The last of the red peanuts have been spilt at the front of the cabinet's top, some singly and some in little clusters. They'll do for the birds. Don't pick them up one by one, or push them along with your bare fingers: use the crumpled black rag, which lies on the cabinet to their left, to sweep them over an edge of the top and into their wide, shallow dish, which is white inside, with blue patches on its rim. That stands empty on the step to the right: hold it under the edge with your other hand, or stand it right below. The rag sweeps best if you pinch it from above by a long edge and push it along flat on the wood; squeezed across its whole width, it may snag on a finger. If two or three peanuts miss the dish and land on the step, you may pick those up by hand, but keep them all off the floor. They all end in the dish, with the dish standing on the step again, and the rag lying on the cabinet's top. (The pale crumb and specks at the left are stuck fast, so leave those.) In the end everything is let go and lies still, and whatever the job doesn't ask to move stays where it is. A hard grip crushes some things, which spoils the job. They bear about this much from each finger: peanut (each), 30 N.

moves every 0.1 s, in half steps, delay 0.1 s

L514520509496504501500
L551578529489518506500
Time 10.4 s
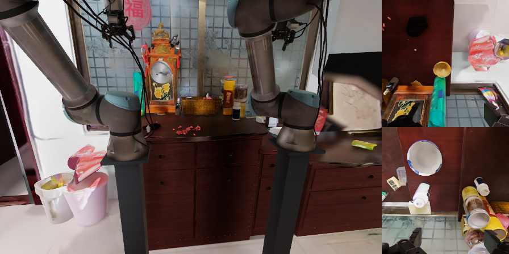C517 R618479540495588547401500490087 L412480514493589546401499486087

L607660549477536511500
L666752553463556519500
L647722541469550517500
L610668524477538514500
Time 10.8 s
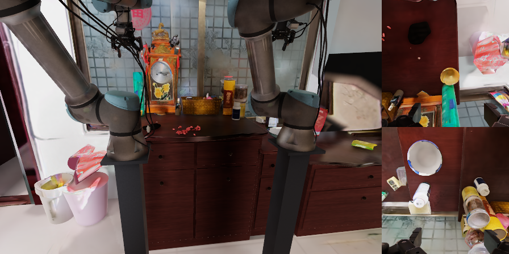C517 R618479540495588547401500490087 L426501520495593537400494502087

L629708497472548520500
L652762463466562528500
L630728462470554524500
L597674464477542520500
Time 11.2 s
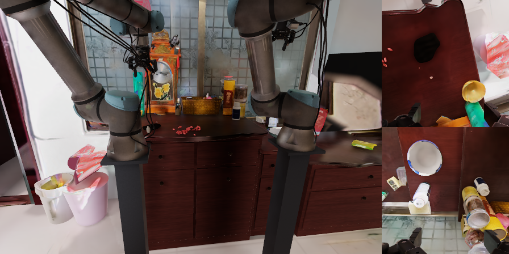C517 R618479540495588547401500490087 L442527520494596527404487524087

L591692436476550524500
L584712412473556529500
L567678420477548525500
L553674411479548527500
